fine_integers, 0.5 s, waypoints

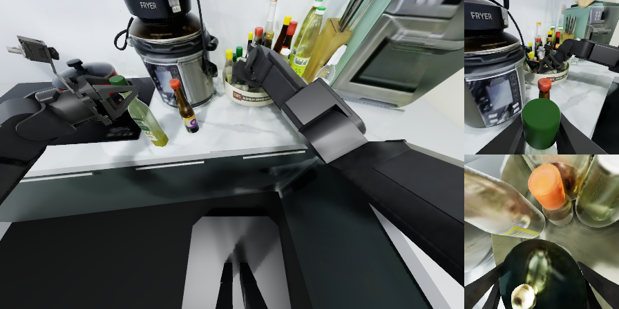R 781 -10 84, 49 38 -79, 15 -92 -35, 78. L 516 273 232, 73 -68 -10, -68 -73 0, 28. Base. Camera 220 27 424, 50 0 -87, 0 -100 0
78085,-1005,8352,-26514,-701,-7453,7812,51631,27322,23250,18829,-7398,17017,2777,0,0,0

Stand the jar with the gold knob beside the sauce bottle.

77372,-1396,13596,-26627,-461,-6983,3718,51628,27307,23229,18817,-7415,17028,0,0,0,-13
